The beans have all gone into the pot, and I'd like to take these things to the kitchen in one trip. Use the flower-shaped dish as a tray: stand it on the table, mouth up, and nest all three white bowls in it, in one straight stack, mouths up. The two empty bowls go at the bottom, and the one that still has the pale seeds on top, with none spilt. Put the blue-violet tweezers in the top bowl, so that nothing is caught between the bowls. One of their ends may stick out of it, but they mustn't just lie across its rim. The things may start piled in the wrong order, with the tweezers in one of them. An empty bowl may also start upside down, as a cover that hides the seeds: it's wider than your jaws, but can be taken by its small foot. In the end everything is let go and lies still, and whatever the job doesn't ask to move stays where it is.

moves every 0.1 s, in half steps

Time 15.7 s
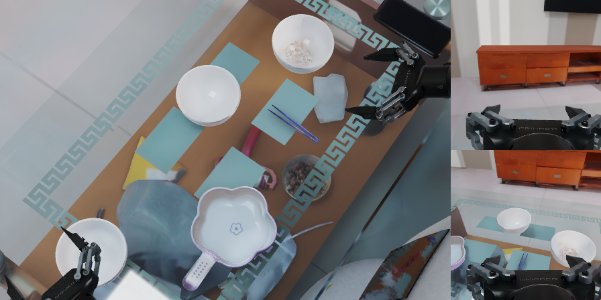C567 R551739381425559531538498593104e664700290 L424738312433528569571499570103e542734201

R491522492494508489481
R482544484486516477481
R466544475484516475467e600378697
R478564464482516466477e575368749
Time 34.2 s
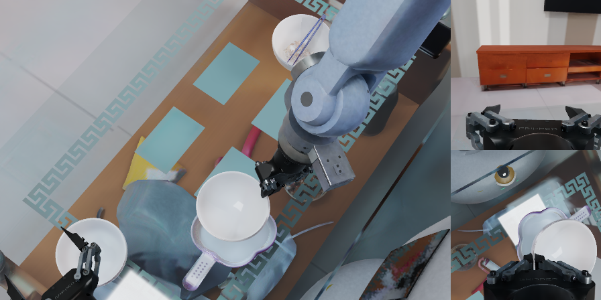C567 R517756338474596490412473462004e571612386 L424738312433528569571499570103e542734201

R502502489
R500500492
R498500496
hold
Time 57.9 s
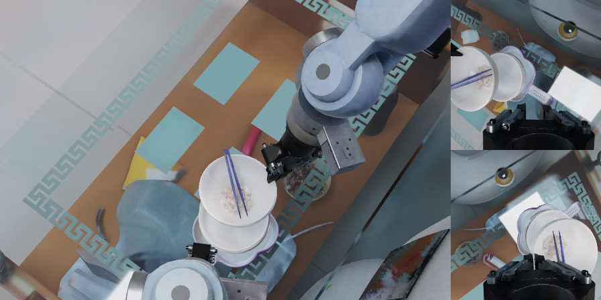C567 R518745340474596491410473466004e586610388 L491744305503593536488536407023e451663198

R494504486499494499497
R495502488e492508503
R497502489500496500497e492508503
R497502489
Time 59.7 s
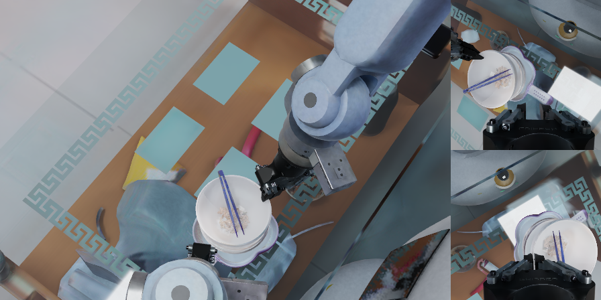C567 R516755336474596490412472462004e576618390 L491744305503593536488536407023e451663198

R501516501
R501516501
R503514503
R500512503
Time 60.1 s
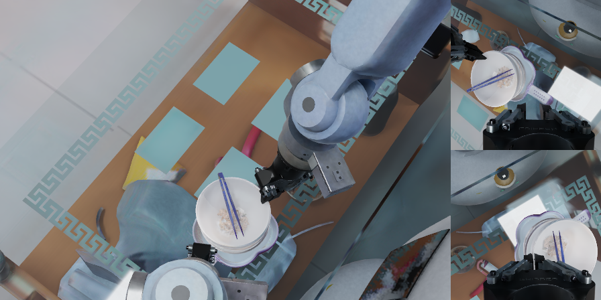C567 R516758336474596490412472462004e574619390 L491744305503593536488536407023e451663198

R501514501
R501512501
R503508503501500499521
R502504504500500500521
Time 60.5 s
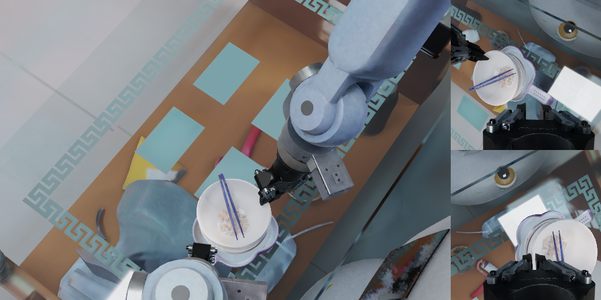C567 R516759336474596490412472461013e573620390 L491744305503593536488536407023e451663198

R503502503500500500516
R504502501500500497505
R504502501
hold
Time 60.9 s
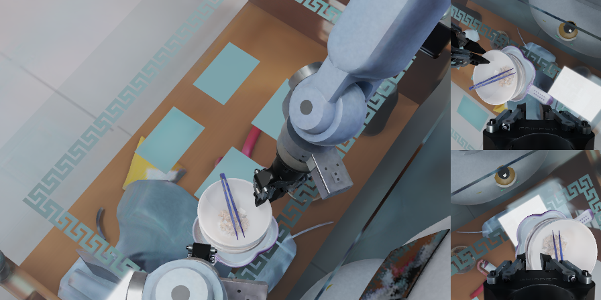C567 R516760336475596490412473461023e574619390 L491744305503593536488536407023e451663198

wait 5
R506474503
R512450505
R519426509500500503506
R529414513499500501506
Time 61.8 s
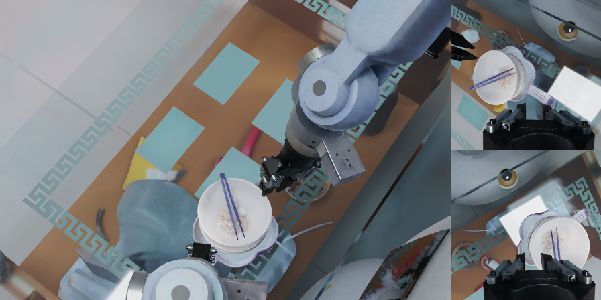C567 R521746338475596489412473462028e588612389 L491744305503593536488536407023e451663198

R539412519500500500522
R544418526501500501520
R539432522500500503525e624496487
R532444518500500503516e610510488
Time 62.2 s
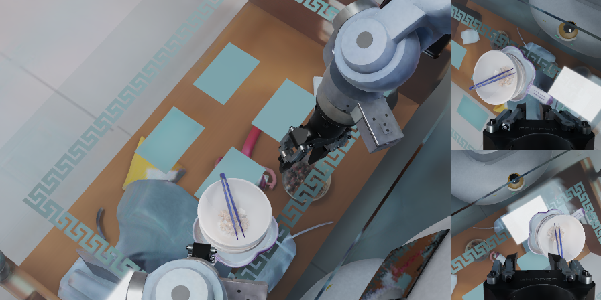C567 R528733343475596490412473461054e607608386 L491744305503593536488536407023e451663198

R517470508499500501509
R504490501
hold
hold
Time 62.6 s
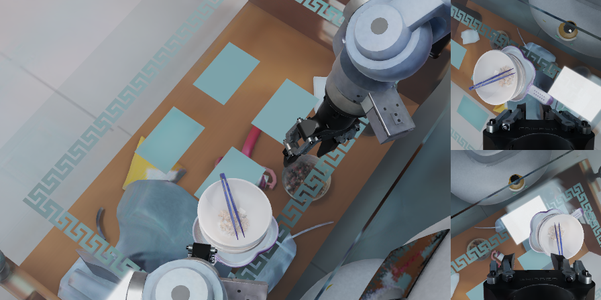C567 R530730344475596490412472462059e614609385 L491744305503593536488536407023e451663198

hold
hold
hold
hold
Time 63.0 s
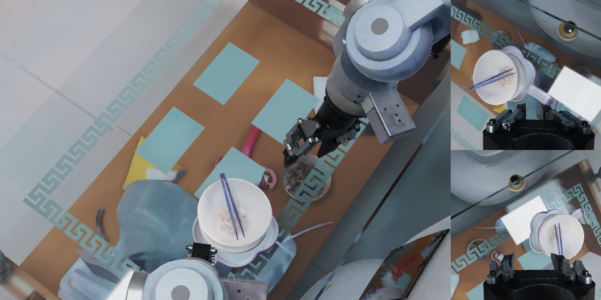C567 R530731344475596489412472462059e614609386 L491744305503593536488536407023e451663198

hold
hold
hold
hold
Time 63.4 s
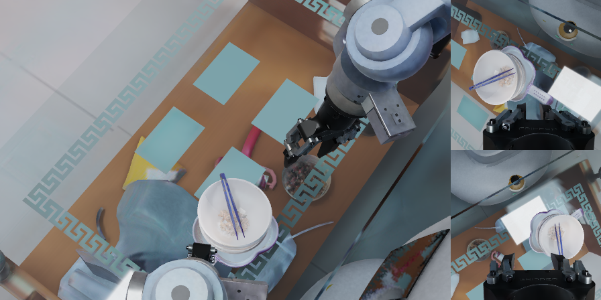C567 R530731344475596489412472461059e614609386 L491744305503593536488536407023e451663198

hold
hold
hold
hold
